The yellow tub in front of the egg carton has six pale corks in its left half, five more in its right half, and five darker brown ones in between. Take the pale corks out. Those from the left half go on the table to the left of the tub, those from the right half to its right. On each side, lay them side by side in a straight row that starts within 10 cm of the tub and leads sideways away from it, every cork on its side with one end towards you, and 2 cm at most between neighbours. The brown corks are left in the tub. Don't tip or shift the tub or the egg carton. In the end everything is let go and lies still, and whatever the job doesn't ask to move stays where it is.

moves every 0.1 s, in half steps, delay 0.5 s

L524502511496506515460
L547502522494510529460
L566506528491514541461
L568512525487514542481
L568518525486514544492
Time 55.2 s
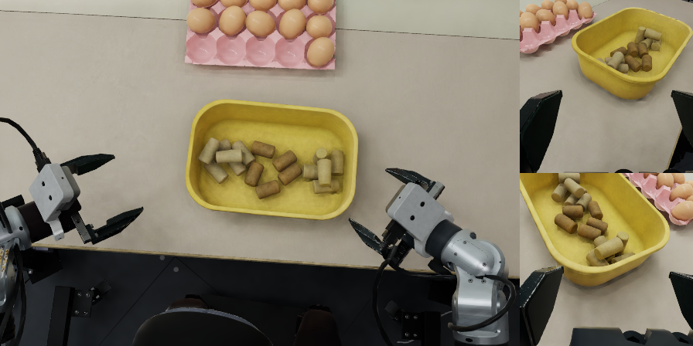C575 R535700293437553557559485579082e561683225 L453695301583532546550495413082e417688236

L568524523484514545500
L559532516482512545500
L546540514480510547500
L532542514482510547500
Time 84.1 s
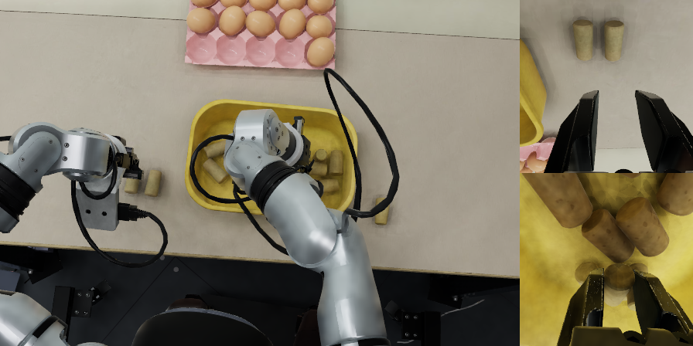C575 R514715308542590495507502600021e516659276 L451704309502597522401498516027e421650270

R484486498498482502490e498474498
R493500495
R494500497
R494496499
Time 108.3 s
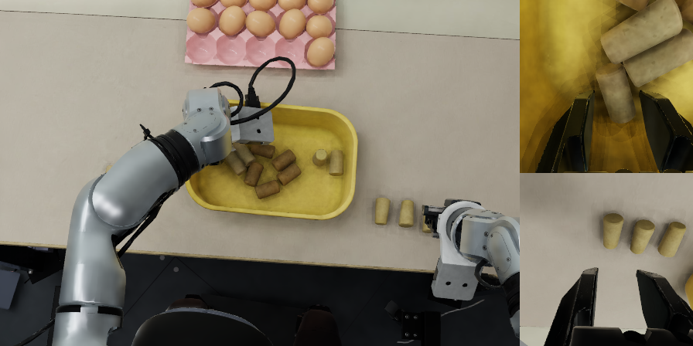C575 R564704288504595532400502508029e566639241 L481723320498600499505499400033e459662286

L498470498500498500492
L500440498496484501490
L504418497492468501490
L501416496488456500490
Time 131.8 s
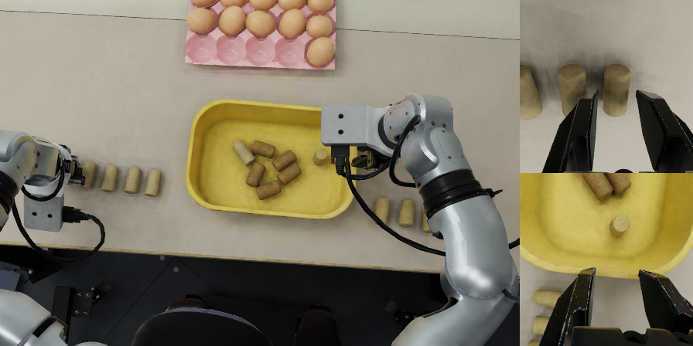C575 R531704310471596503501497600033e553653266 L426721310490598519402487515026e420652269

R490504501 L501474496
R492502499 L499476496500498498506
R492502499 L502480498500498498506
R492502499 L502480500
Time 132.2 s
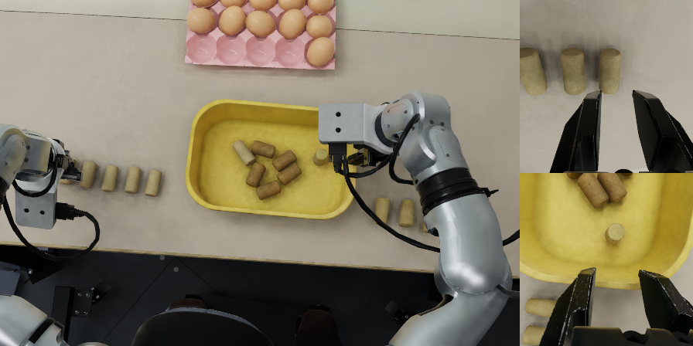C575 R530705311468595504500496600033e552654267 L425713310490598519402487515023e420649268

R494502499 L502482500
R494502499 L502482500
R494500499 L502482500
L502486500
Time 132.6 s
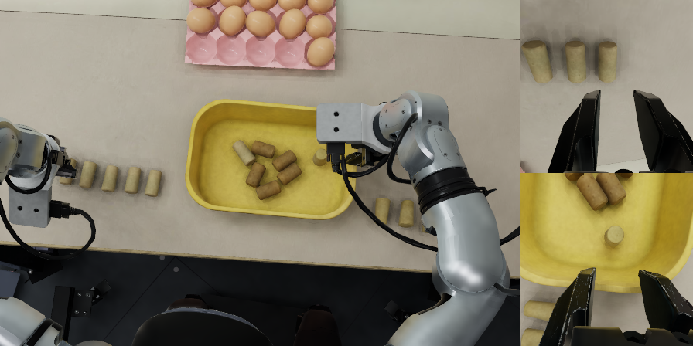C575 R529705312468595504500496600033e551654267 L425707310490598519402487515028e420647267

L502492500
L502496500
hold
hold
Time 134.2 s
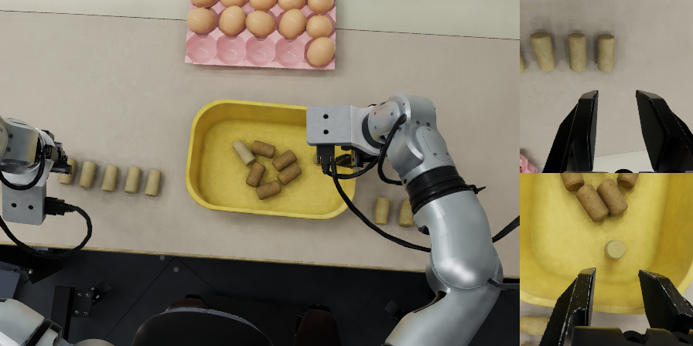C575 R524709312466594503499496600033e550657268 L426703310490598518402488514028e420646267

R504516501
R506510499
R508504499
R510504499
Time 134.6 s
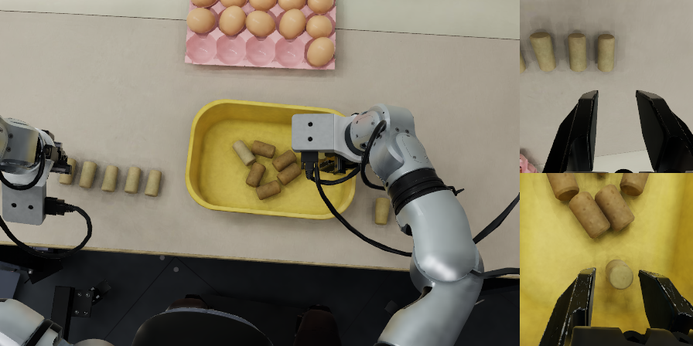C575 R521717312464593503500497600033e547661270 L426703310490598518402488514028e420646267

R510502499502500498478
R510502499502500498478
R508500499500500498487
R502500500500498498493
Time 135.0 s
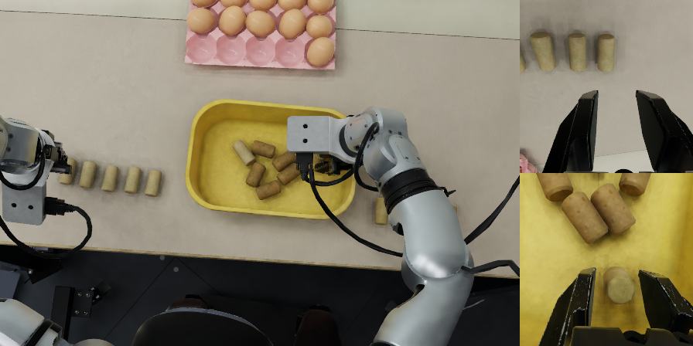C575 R520719312465593504500496600033e545663270 L426703310490598518402488514028e420646267

R508484499500498498493
R512470498500500500493
R516452498
R514444498
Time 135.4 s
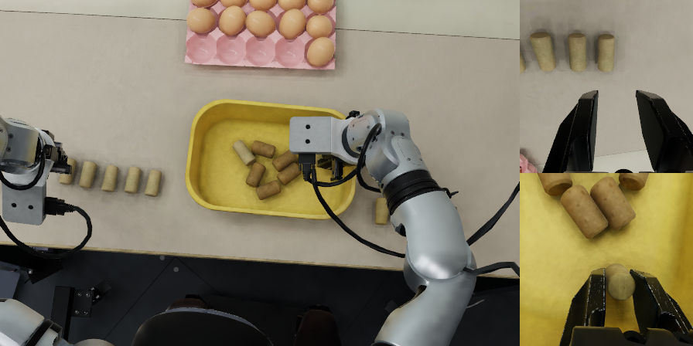C575 R521719312465594505501495600019e546663270 L426703310490598518402488514028e420646267

R510440499507486493490
R512440498514474484490
R516442498519466475490
R518446496519464473490
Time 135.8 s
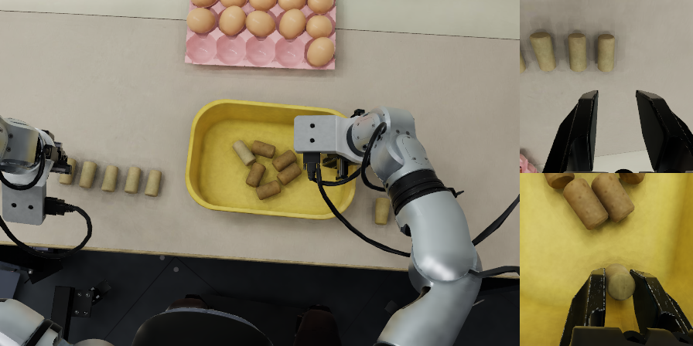C575 R524716312467594505501495600019e548660269 L426703310490598518402488514028e420646267

R510466497512476482490
R502484498505488491490
R500496498
R500496502
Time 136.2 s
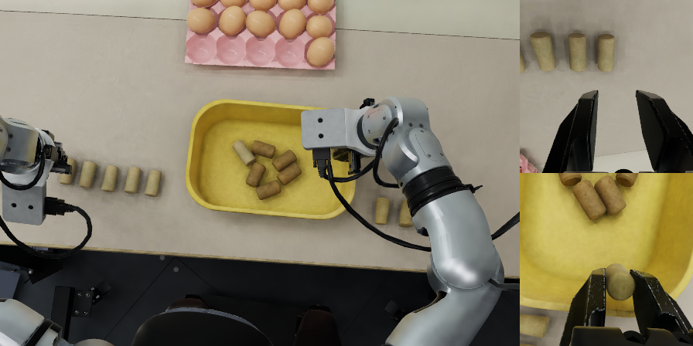C575 R526707312471596507492490599019e551655268 L426703310490598518402488514028e420646267

R500494502
R500494502
R500496502
hold
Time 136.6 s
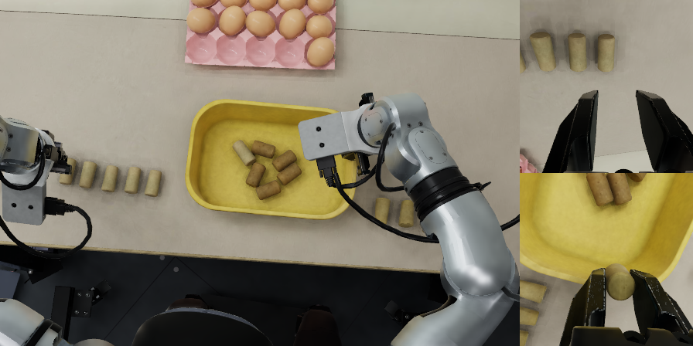C575 R528702311479597509478486597019e552650267 L426703310490598518402488514028e420646267

hold
R523496491509490489490 L519500504500496500500
R548494480513480478490 L537498505498490498500
R563496471518472469490 L551500505497486496500
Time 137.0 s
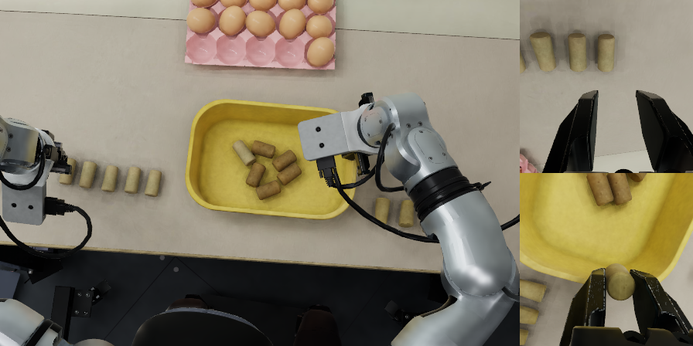C575 R528702311480597510478486596019e553650266 L426703310490598518402488514028e420646267

R560500468518468467490 L555500507495486495500
R558502468520468467490 L553500507496486497500
R558502468520468467490 L555500505496486497500
R558504468520466467490 L551500505497482496500
R560508466518466469490 L553502505497484494500
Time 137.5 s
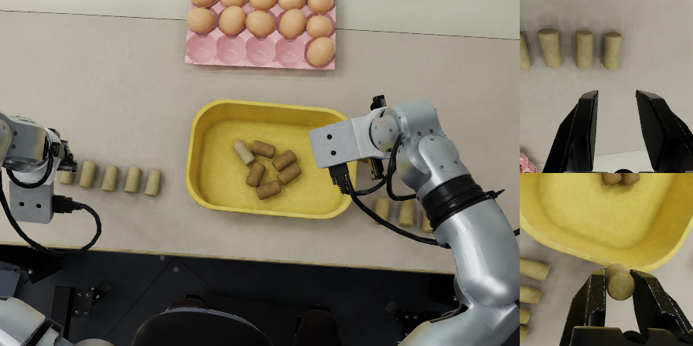C575 R534700310487598514471483594019e556648263 L429703310490598518401488511028e421646268

R562510466518464469490 L555500507497484494500
R560512466516464472490 L553500507497486496500
R560514466516462472490 L555500507496486497500
R560516464515462474490 L553500507496484497500
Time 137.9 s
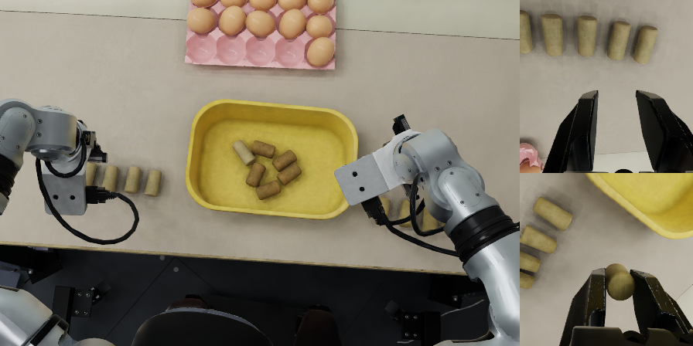C575 R547699304504596528449478583019e562644253 L439703312490598515401490502028e424645272

R560518464513460474490 L553500507497484496500
R560520464511460474490 L549498508497482496500
R560528464509458475490 L549498508497484496500
R562534464509458475490 L552500509497484496500
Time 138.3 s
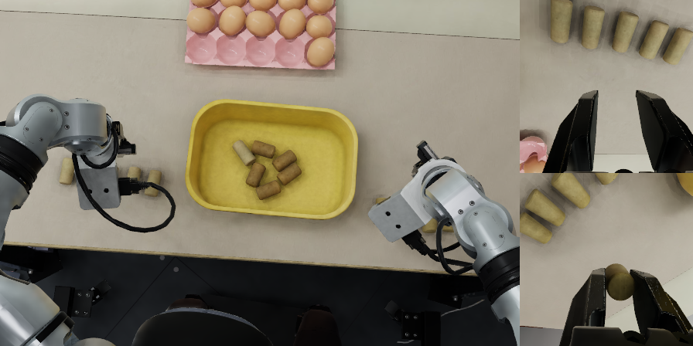C575 R558699300512591540433478571019e566642244 L447703313491599513400492495028e428644275

R558544468507458475490 L552500511499482496500e529512518
R554552469505460475490 L552500511499482496500e529514518
R541562476505460473490 L554500509499482496500
R530572482503460473490 L554498511499484496500
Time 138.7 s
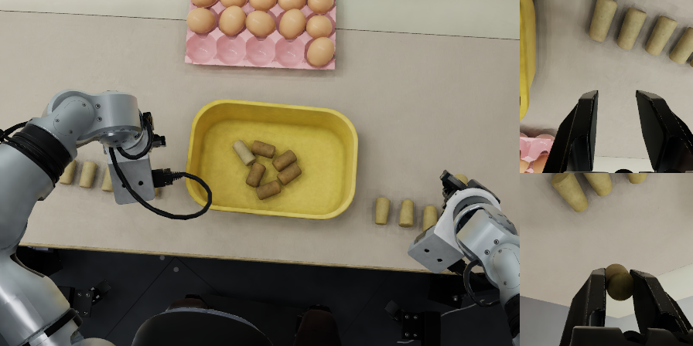C575 R570701295515583554414484548019e567641235 L458703315492599510401494486028e433645279

R515572488502472482490 L552502509497484496500
R511568490499488490490 L550504510497482494500
R509552489 L552506509497482494500
R509542489 L550508512497482496500
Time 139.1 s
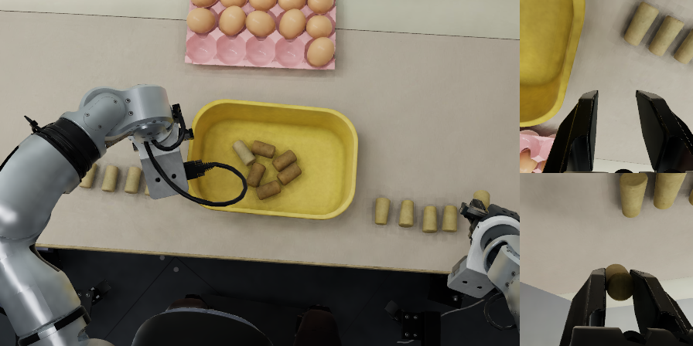C575 R579707292512578561404493528019e568642233 L465703316492599509403495478028e438646281

R506526485 L546508510497484496500
R500518486 L540508511499482496500
R502512484496502501506 L534508510499482496500
R502512484 L531508506497482496500
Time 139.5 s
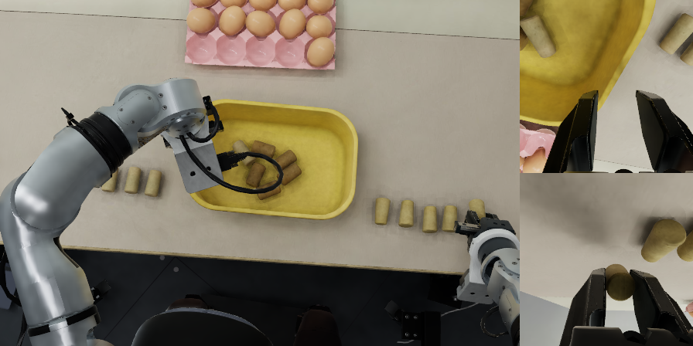C575 R580718292510576564401502513019e568647237 L476704318494600507405496469028e446648284

R504510483496502501514 L523508507497482496500
R506512481494502499500 L521508505497484496500
R506510483494502499500 L517508506497484496500
R506508483494502499492 L515506504497484496500
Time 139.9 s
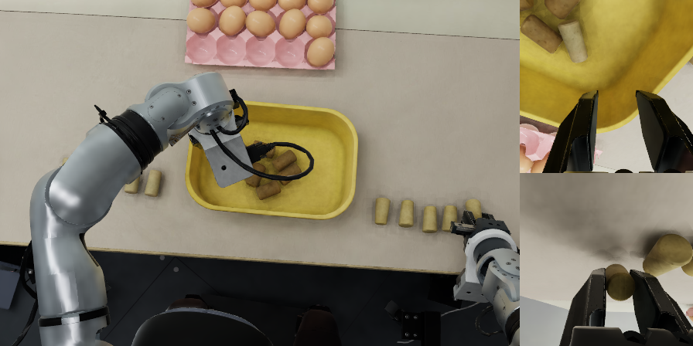C575 R580720292510575565401502513019e569649238 L483706319495600506407497462028e452650286

R503492477494502501491 L513506504499484496500
R501474474496502501494 L512506502499484496500
R498456468 L512506502500490498500
R492454471 L510504503
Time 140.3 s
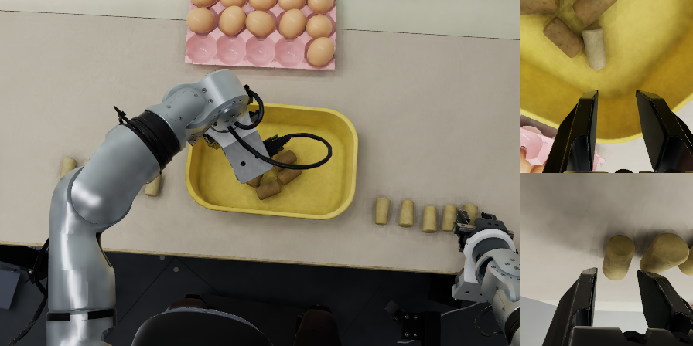C575 R580720292510575565401502513031e569648237 L488708320497600504412499453028e456653286

R490458473 L506504503
R487468480 L504502501
R490478485 L504502501
R490482489498496500537
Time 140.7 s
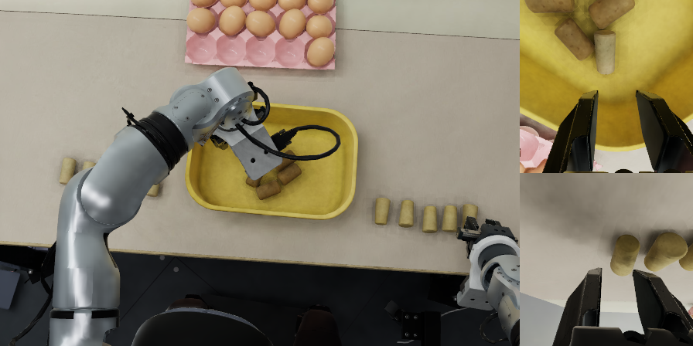C575 R581716289511576564401502515024e568646235 L489709320498600502416500446028e458654286

R493484491500496500537
R495484491500498500525
R495486491500498502507
R495486493 Le506490499
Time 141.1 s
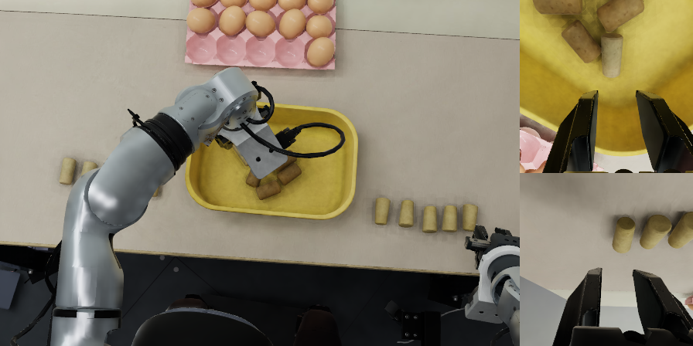C575 R581709285512576563401503515024e567640228 L491710321498600503417500445028e460655286

R495486493 Le506490499
R495488493
R495494495 L496498503
R496498499
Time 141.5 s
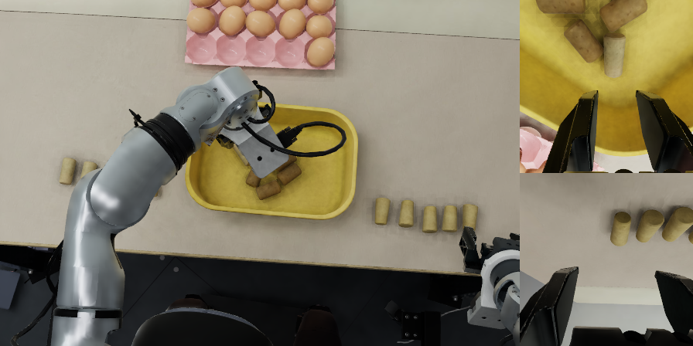C575 R580705283511576564401503515059e566639225 L491710321498600503417500444028e460655286

hold
hold
hold
hold
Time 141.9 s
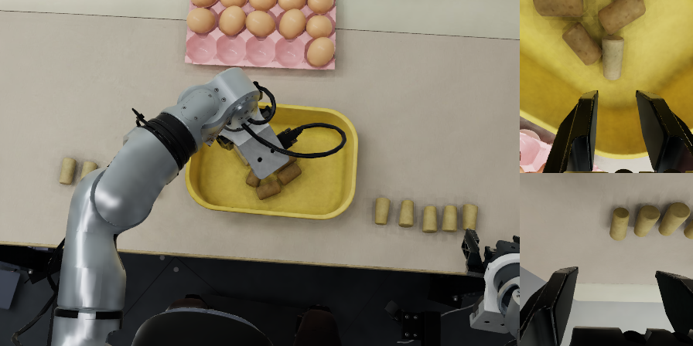C575 R580703282511576564401502514060e566637223 L491710321498600502417499445028e461654286

hold
L502516502500484500506
L502532502500470498506
L502546502498458498500
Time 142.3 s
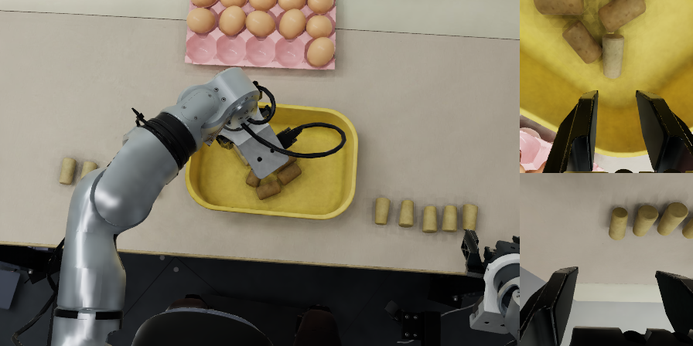C575 R580703282511576564401502514060e565637223 L491710321498600502417500445028e461654286

L500550498498456498500
L502548500498472500500
L498546502500484500500
L500540500
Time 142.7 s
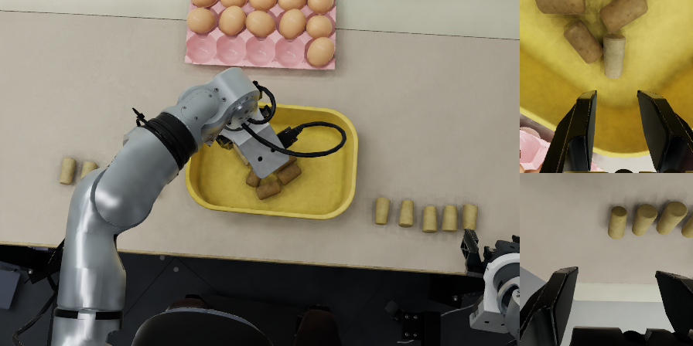C575 R580703282510576564401502514060e565637223 L491711321498600503419500441032e461654286

L496532503
L498520500
L498512500
L498504498500502502477
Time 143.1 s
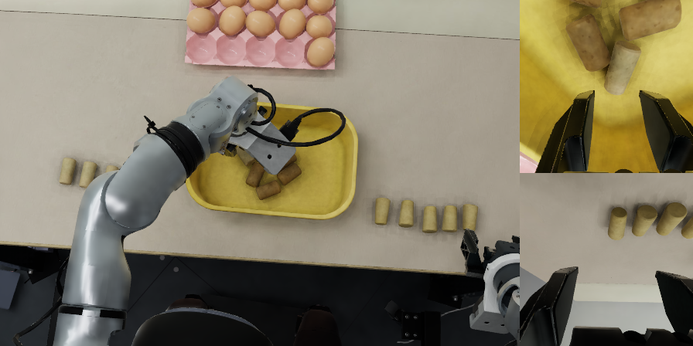C575 R580703282510576564401502514060e565637223 L491718321499600502433500425033e462658286

L498504498500502502477
L498504498498502502486
L498502498498502502490
L498486498498500502490
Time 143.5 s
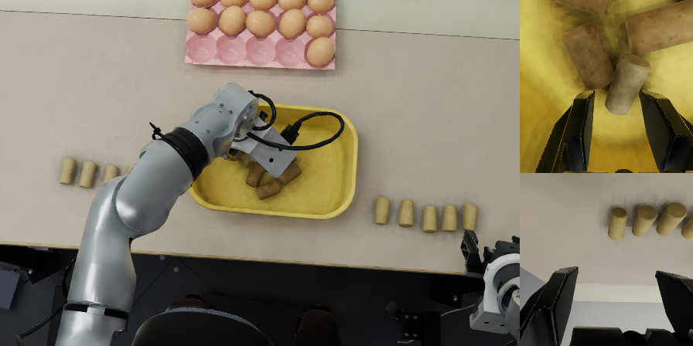C575 R580703282510576564401502514060e565637223 L491723321500600502435501424033e464662285

L498470498500500502490
L500440500503506504490
L500418500504512503490
L502416498503518504490
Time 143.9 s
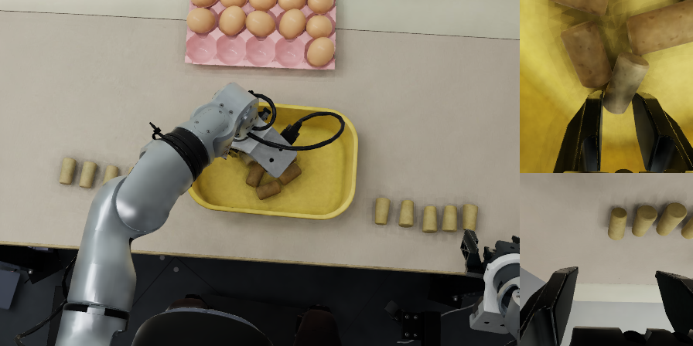C575 R580703282510576564401502514060e565637223 L492723322500600502434501425021e464661285

L503424496503518504490
L505454495500512502490
L504476497500506500490
L504492497
